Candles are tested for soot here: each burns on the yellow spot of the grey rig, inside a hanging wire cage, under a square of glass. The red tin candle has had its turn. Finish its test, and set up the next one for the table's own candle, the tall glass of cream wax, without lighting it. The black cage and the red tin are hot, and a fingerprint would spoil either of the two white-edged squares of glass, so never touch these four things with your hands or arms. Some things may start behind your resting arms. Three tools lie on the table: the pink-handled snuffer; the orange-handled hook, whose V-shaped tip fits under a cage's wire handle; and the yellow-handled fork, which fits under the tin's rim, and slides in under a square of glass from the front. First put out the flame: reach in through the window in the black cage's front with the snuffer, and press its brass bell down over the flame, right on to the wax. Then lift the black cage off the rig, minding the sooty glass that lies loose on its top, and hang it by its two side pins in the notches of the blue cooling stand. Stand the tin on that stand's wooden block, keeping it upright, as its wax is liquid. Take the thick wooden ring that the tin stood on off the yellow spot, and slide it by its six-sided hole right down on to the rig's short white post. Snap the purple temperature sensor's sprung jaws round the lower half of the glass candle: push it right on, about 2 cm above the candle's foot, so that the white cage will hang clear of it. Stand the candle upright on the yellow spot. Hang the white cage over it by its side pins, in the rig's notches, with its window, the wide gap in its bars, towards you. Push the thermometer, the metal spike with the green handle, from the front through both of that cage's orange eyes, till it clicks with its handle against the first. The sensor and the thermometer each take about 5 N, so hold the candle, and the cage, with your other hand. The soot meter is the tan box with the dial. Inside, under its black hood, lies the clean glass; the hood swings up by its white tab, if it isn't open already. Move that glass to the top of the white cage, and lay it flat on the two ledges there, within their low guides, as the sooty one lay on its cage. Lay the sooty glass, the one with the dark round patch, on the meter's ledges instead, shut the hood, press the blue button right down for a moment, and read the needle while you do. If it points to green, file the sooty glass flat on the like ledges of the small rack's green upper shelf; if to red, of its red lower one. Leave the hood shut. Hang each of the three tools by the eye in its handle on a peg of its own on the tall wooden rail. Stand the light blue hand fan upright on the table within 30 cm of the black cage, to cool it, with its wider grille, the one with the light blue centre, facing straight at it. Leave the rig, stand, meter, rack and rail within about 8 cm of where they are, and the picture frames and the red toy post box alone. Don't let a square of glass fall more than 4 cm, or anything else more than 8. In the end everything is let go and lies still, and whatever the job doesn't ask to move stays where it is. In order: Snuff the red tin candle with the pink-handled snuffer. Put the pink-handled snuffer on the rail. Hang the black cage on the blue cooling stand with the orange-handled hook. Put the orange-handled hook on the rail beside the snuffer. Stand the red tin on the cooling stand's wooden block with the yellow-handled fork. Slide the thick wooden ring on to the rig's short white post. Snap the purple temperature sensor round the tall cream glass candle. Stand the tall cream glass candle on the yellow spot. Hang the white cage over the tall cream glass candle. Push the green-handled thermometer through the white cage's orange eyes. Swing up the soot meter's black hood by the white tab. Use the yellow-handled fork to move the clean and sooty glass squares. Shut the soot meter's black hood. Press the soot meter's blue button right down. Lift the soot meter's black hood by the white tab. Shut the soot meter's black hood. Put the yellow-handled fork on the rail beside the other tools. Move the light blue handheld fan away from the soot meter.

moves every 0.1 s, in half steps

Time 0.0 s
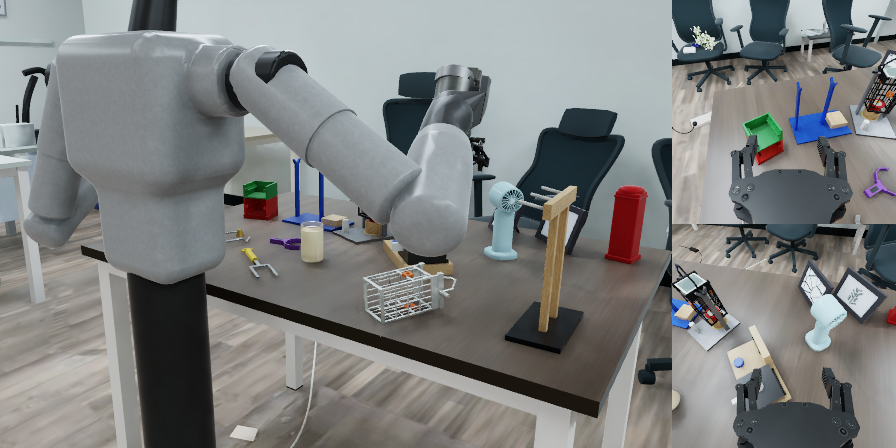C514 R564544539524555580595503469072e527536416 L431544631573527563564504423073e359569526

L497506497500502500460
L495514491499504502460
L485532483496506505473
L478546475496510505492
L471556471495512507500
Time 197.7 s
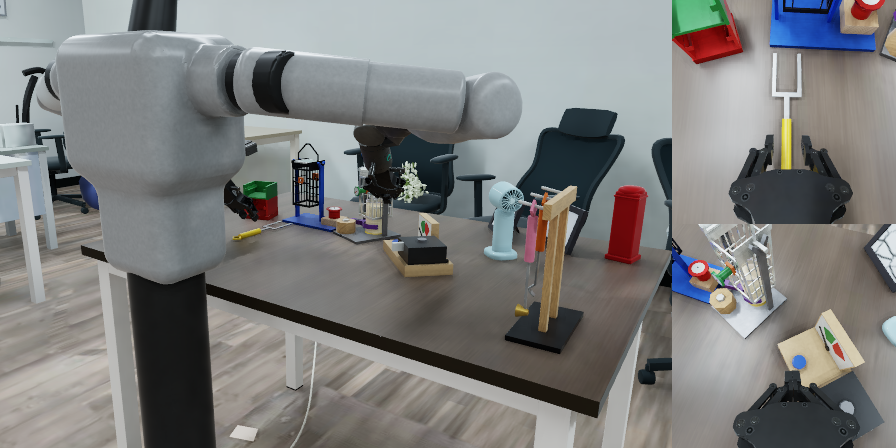C514 R530569565522573565595499470000e549509451 L445590611538576553581501441034e346510579

R471534451492534508500e495536511
R470536453492536508500
R470536453493534506500
R470536453492534508500
R472538449492536508500
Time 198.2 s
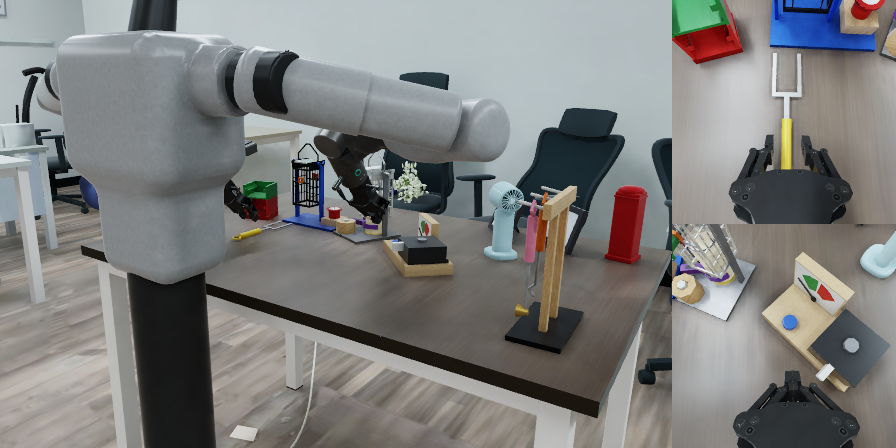C514 R523578552537578551579502439000e547515457 L445590611538576553581501441034e346510579

R476542455494534504500
R484542461496530500500
R507540477499524491500
R514542488502518490500e483458575
R514534493501514492500
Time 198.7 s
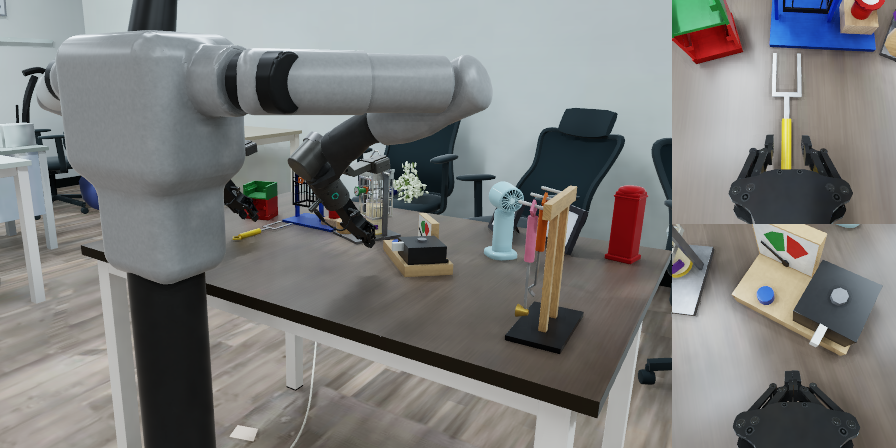C514 R520589545548578540563501422000e546503476 L445590611538576553581501441034e346510579

R515524500501508492500
R516522504504506491500e486490538
R513522501503506493500e484486539
R512514503502504494500
R511510505502502494500
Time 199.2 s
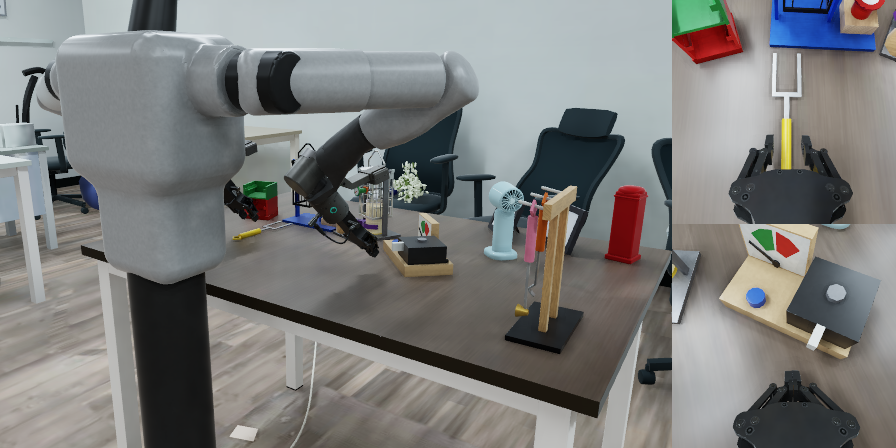C514 R523594546554574540559500419000e542502485 L446590611538576553581501441034e346510579

R509508504
R509510499502502496500e488486523
R510512502503504497500e486486529
R510508506502502494500
R509504504
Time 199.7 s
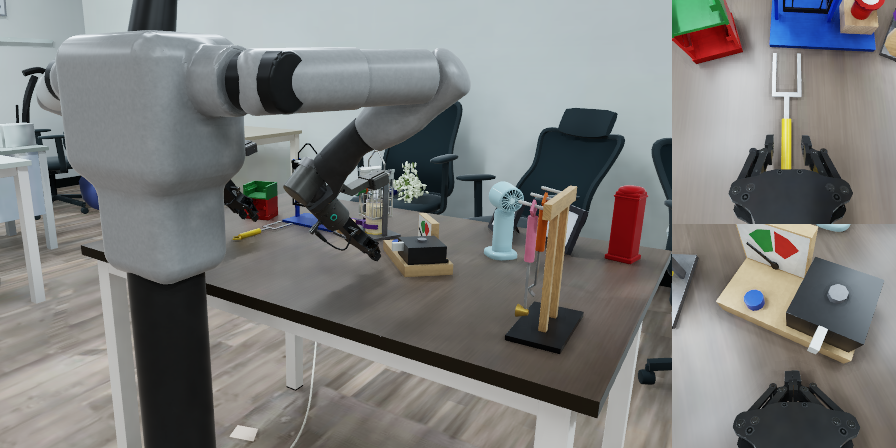C514 R524596547557571541558500419000e540501489 L446590611538576553581501441034e346510579

R504502500
R505500498
R503500499
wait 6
R506502500
R509504499
R515504500
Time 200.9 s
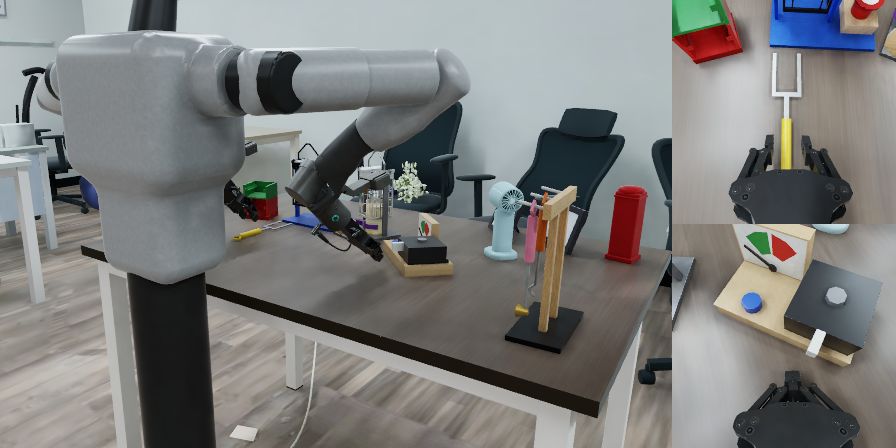C514 R525597547558571541558500418000e540501489 L446590611538576553581501441034e346510579

R521506502
R527504503
R531500504
R527490503
R521482502
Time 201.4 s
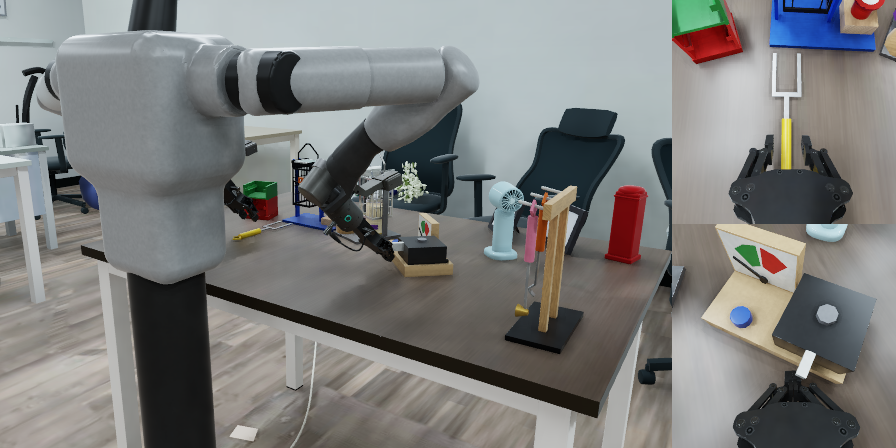C514 R532596548558571541558500418000e543500484 L446590611538576553581501441034e346510579

R514472504
R511464505
R520448509
R529442508e516476451
R539438510e518480441
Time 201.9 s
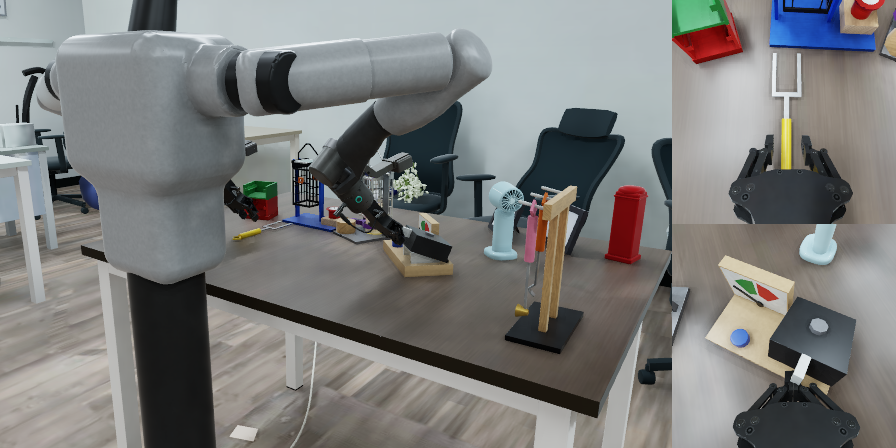C514 R537586548557571540558499419000e545494476 L446590611538576553581501441034e346510579

R546438509
R552442511
R559448510
R559460510
R555472508e506506459
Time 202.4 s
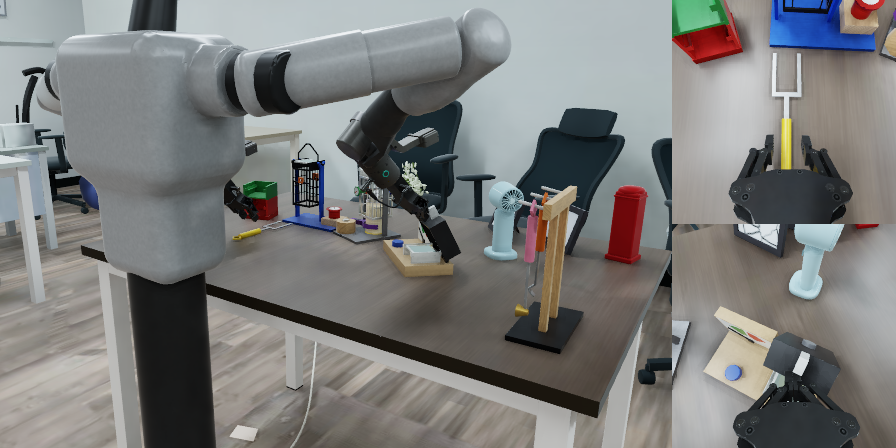C514 R550574550557571541558500419000e547489464 L446590611538576553581501441034e346510579

R542484504e507514468
R527492503
R520496504
R520496504
R518498503
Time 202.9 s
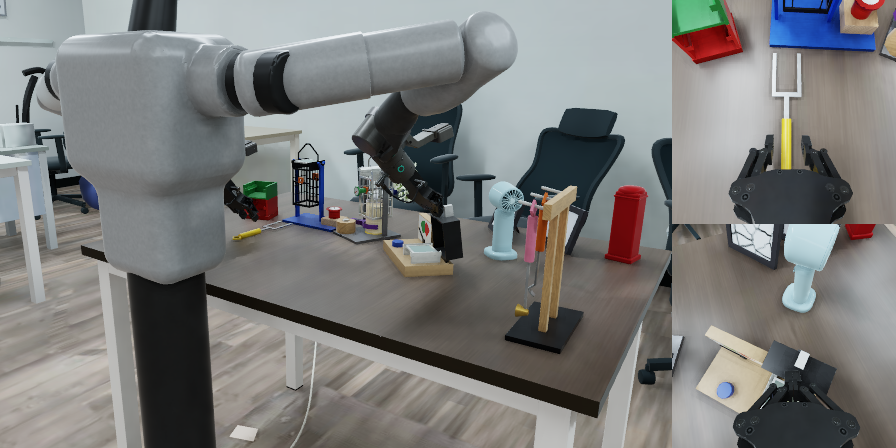C514 R557572551558571541558500418000e548491459 L446590611538576553581501441034e346510579

R516498503
R514498502
R511498500
R511498500
R514498502e502510490
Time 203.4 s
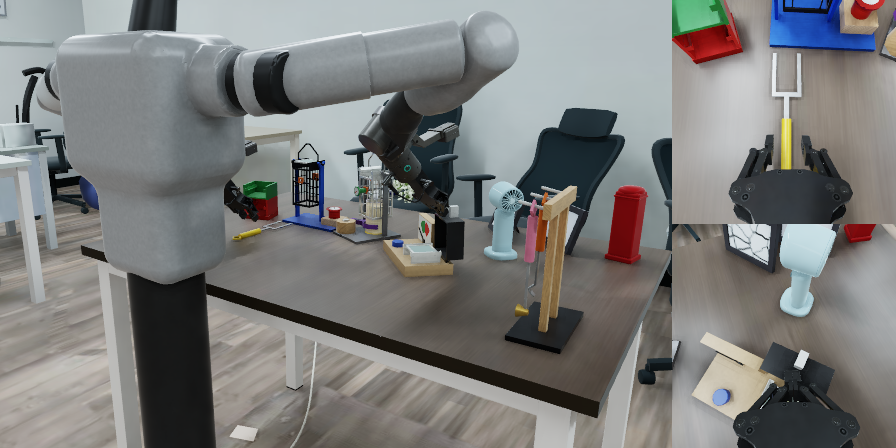C514 R560572551558571541558500419000e548491458 L446590611538576553581501441034e346510579

R511498500e502510490
hold
hold
hold
R494494500 L501504503500498500500
R486490498 L502510505
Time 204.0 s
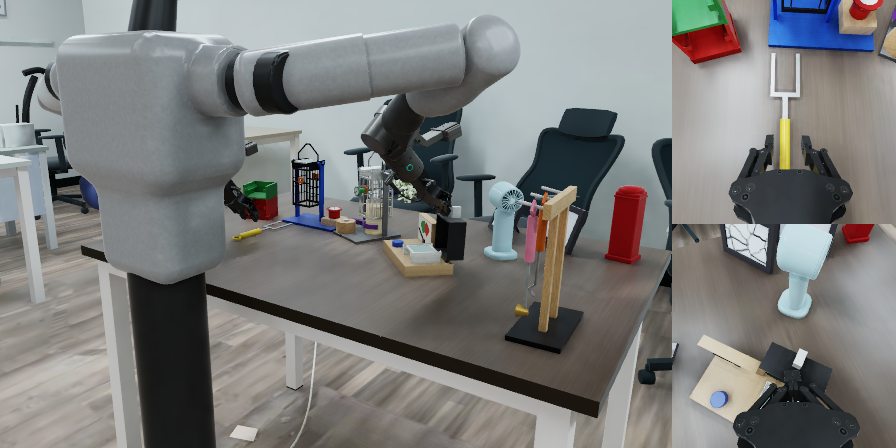C514 R560572551558571540558500418000e548492457 L446591611538576553581500441034e346511580

R472482499 L503520512
R468478499 L506526516
R473482502 L503522512
R480486500 L502520510
R483488499 L504520510
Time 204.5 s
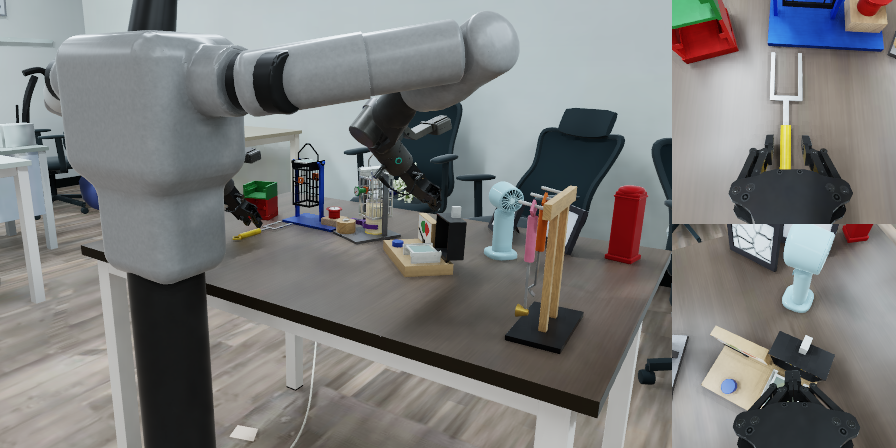C514 R555568550558571540558500418000e548490457 L448596613538576553581501442034e349513581

R485488500 L504518510
R487490501 L502514510
R490492502 L501510509
R493494501 L501510507
R495496502 L501512509
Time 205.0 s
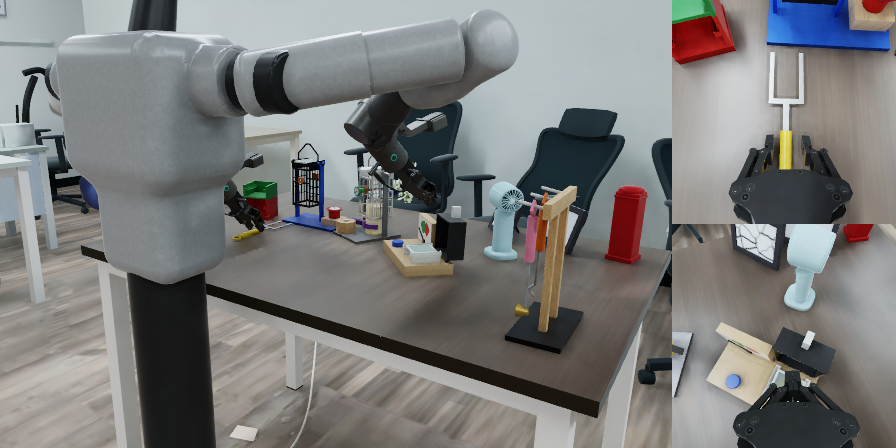C514 R553567550558571540558500418000e548490458 L449599615538576553581501442034e351514582

R497496503 L501512507
R497498501 L500508506
L500506504
L498504506502500501467
L498502504502500501467
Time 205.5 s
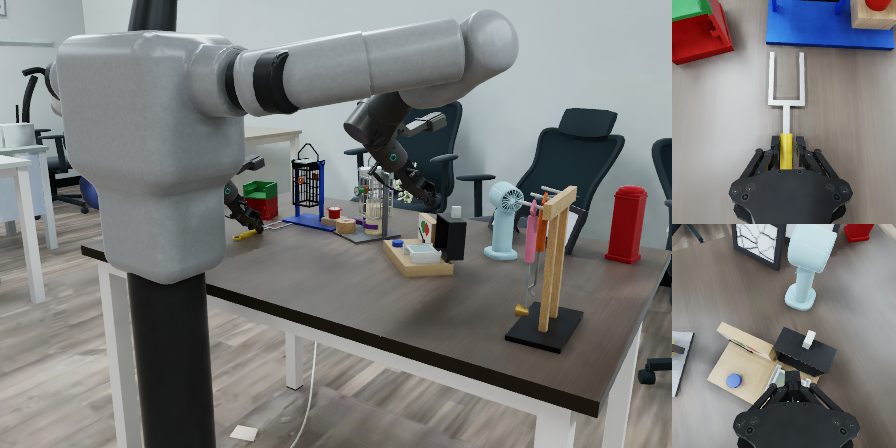C514 R552567550558571541558500418000e548490458 L449600615538576553581501441017e352514582

L498502504500498500480
L497502503500498500488
L497502503499498502488
L497502503499500502488
L497502503
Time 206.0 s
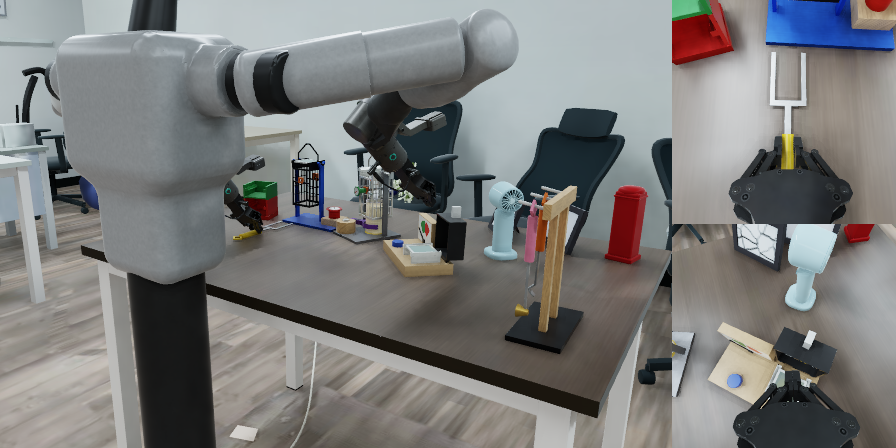C514 R552567550558571541558500418000e548490458 L450600615538576553581501442014e352514582

L497502503
L497502503
L497502503
L497502503
L497502503
L497502503
L495500502
L496500500
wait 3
R508496497503500499500 L498496499
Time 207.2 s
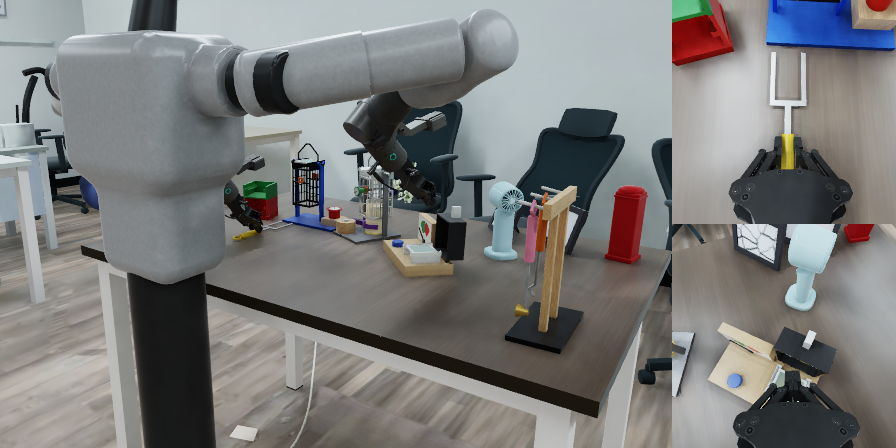C514 R553566550558571541558500418000e548490456 L449600616537576553581501442014e352514582

R514492493503498497500 L498490499
R531486483505494493500 L504478495
R546482474508492492500 L511466494
R556480465510494491500 L524464484502506496490
R559478464510492491500 L530468476502510496490
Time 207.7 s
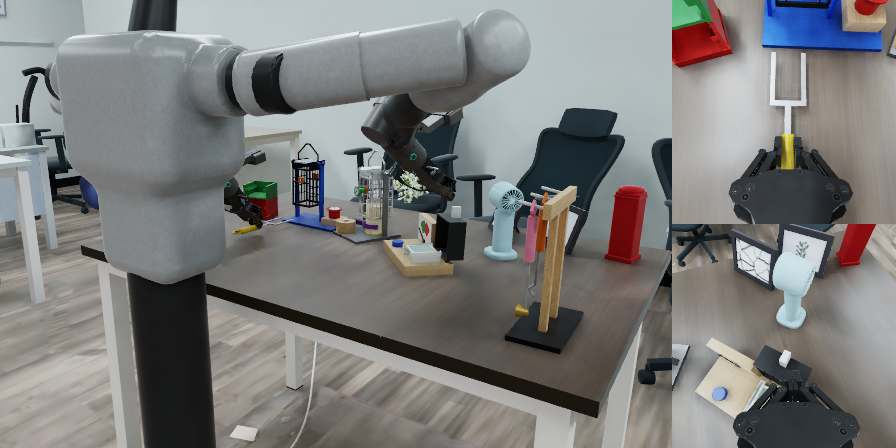C514 R563562545559563550563502422000e547492442 L450596613538577552580501440014e352513582

R553480466508492490500 L529472473501510498490
R553480468508494490500 L540478462501514498490
R552480470508494492500 L552484448502518496490
R547484472507496494500e476534433 L548488448501516498490
R538488477507496494500e479528452 L546494448501516498490
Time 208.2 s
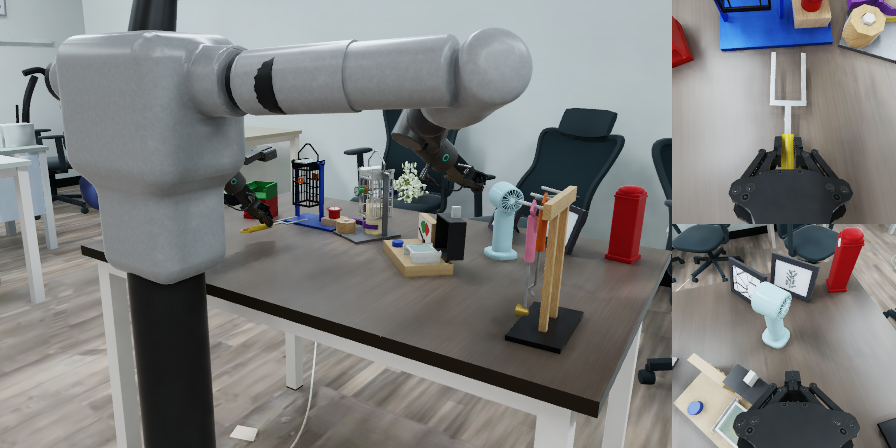C514 R575556538560555558568503427000e542498424 L459593602544576547572501431014e356514584

R529492482504496495500 L549496445501518498490
R527492483502498496500 L552498439501518498490
R517496490 L533498462501512498490
R509498495 L534500460500512500490
R505500498501500498500 L543500449500516500490
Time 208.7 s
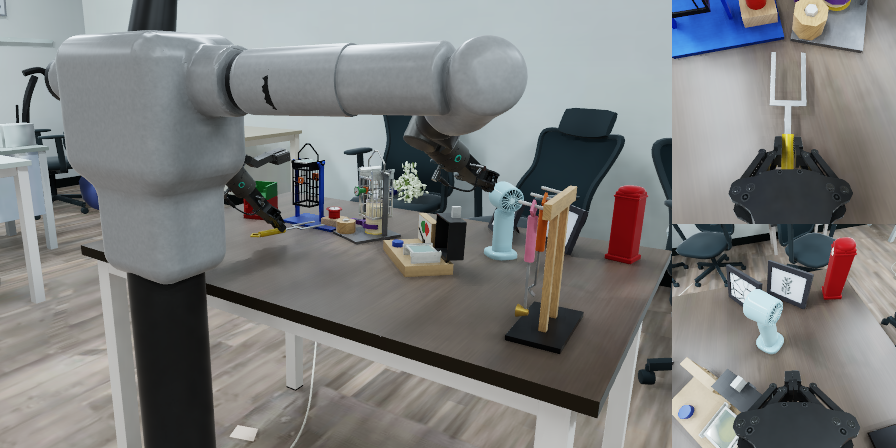C514 R579555535561552560569503428000e540500419 L469593591550576542563501422014e364516587

R506500496 L552498439499518497490
R503502497 L531498463501510498490
R503504497 L533498464501512498490
R501504498 L542500451500516500490
L551500441500518500490
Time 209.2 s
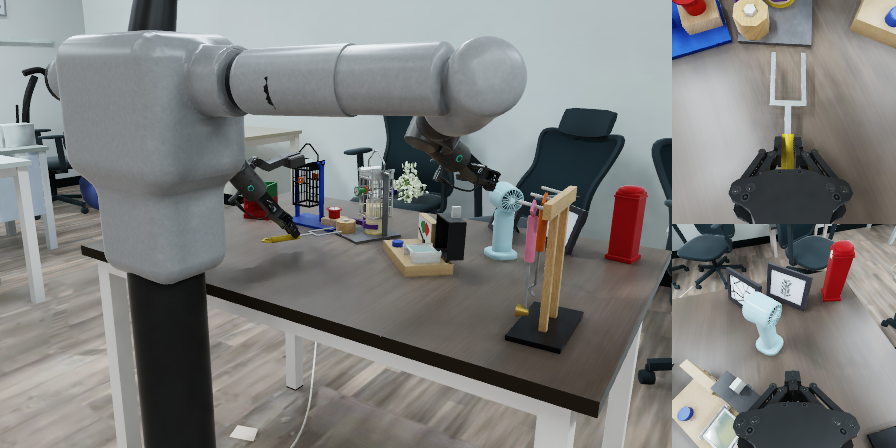C514 R580554535561552560569503428000e540500418 L479593578555576535552501415014e373518588

L533498464501510498490
L533498464501512498490
L542500452501516498490
L552498439499518497490e546520498
L531498463500510500490
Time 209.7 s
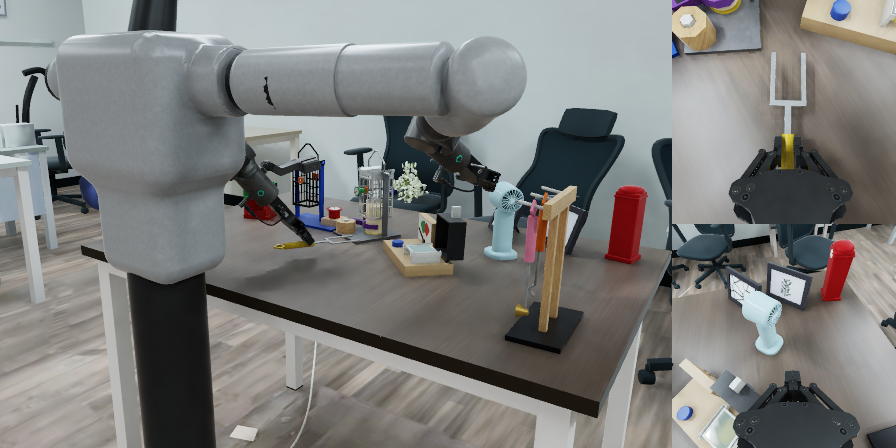C514 R580555535561552560569503428000e540500418 L488594567558576528542501409014e383521588

L533496464501510498490
L544496453501514498490
L552498439499518497490
L535498463499512497490
L534496465501512498490
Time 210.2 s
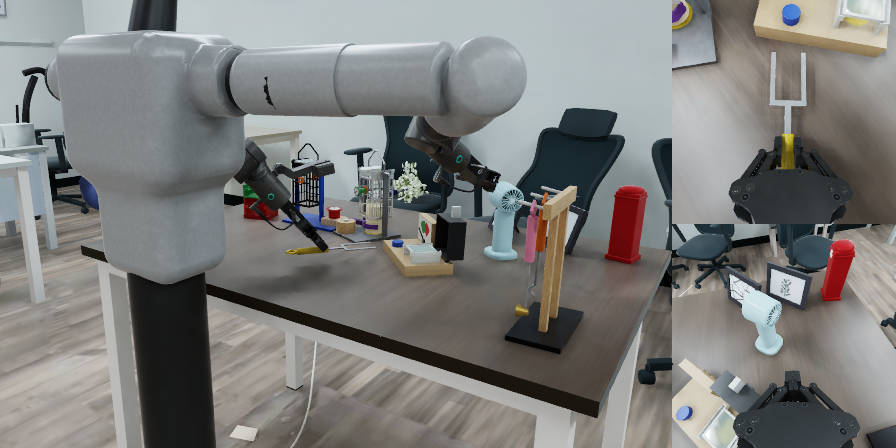C514 R580555535561552560569503428000e540500418 L496594557561576521531501405014e392523587

L540496456501514498490
L542496451499514497490
L531496467501510498490
L526496474501508498490
L523496475499508497490
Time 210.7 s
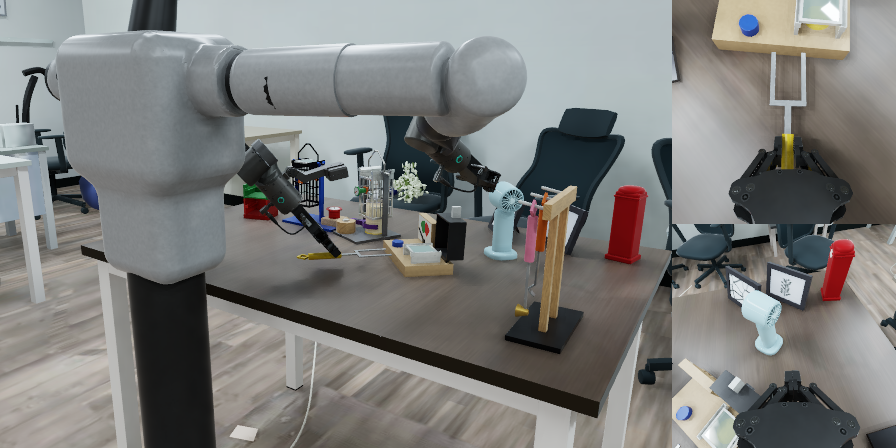C514 R580555535561552560569503428000e540500418 L503595548563576515522501402014e400524585

L522496479499506497490
L519496482500506500490
L516496483
L516492487501504498490
L515492489
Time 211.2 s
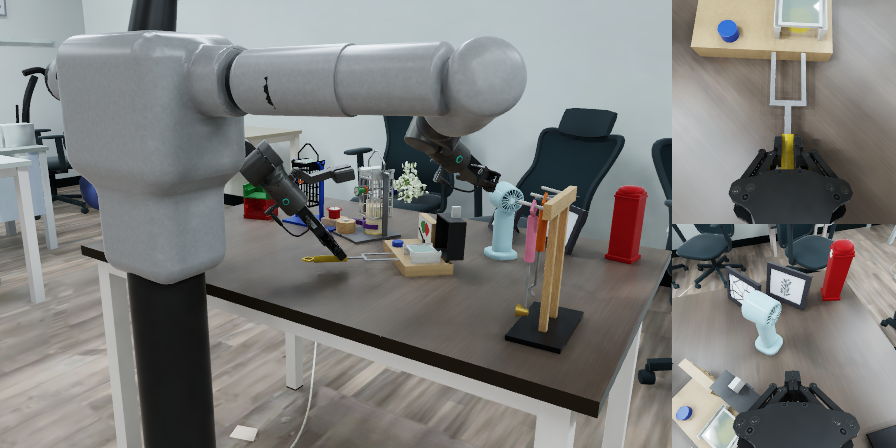C514 R580555535561552560569503428000e540500418 L506595544563577512518501402014e404525584

L515494489499504497490
L514494488
L511494494
L509492495
L507494499
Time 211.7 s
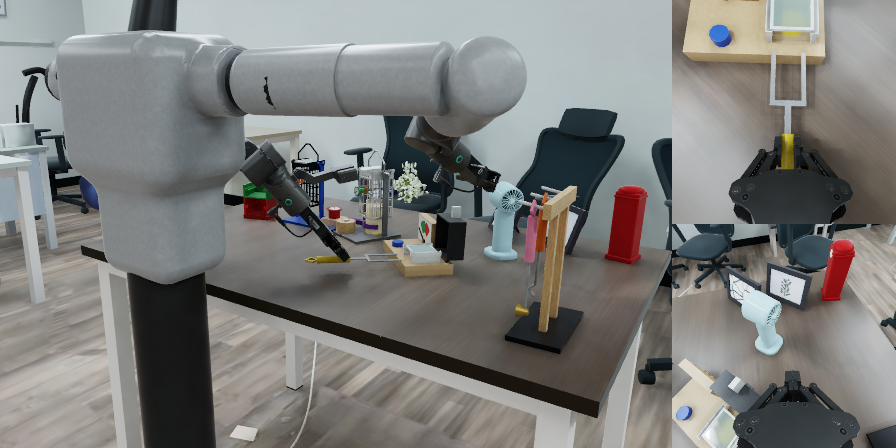C514 R580555535561552560569503428000e540500418 L508595542563577511517501401014e405525584

L505494498
L505494498
L505494498
L505494498
L505494498
L503496499
L503496499
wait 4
L503498499
L504500500
L512500503
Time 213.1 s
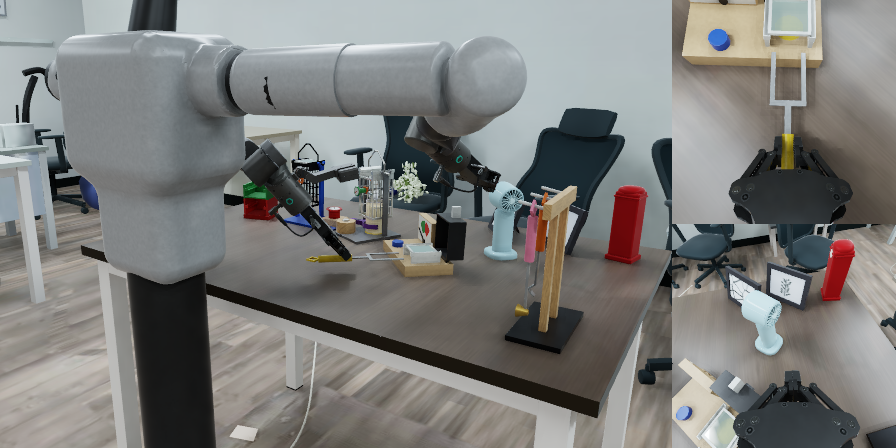C514 R580555535561552560569503428000e540500418 L509594542564576511516500401014e406525583

L517500505
L526498505
L533500505
L538500507
L539500510
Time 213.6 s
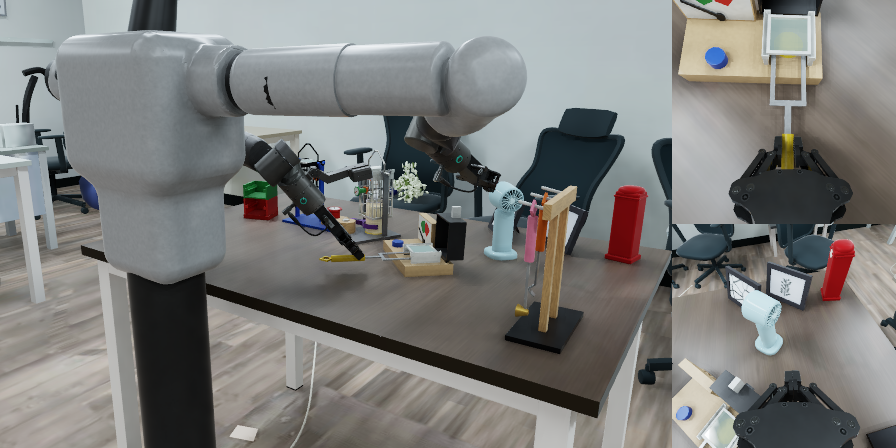C514 R580555535561552560569503428000e540500418 L516594543564576511516500401014e411525582

L523500507
L521500507
L524502504
L526500505
L516500504
